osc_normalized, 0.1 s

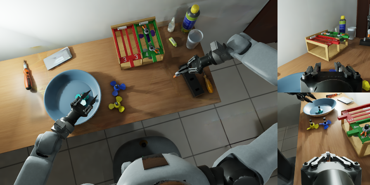R 443 -227 149, -1 75 -67, 98 -13 -17, 10. L 418 211 149, 69 -64 -33, -70 -70 -10, 40. Camera 160 34 1109, 22 -4 -97, -19 -98 0

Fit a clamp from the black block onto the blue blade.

[0.017, 0.143, 0.050, 0.082, 0.078, -0.143, 1.00, 0.014, -0.152, 0.042, -0.032, -0.097, -0.115, 0.20]
